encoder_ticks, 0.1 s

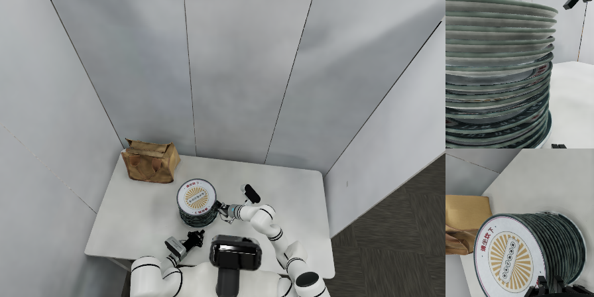R joints 43 127 -99 -109 -150 -94 262, 339 75 223, 33 56 -76, -37 -66 -65, 14. L joints 25 -126 96 56 59 54 -40, 278 134 37, 76 -55 -34, -58 -81 0, 3. Camera -94 24 1387, 54 3 -84, 8 -100 2
2539,3497,924,805,339,975,5031,14,2329,614,3139,2686,2722,2663,1589,3

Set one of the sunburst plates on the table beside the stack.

2547,3492,922,815,341,982,5032,14,2325,635,3183,2685,2667,2641,1608,1
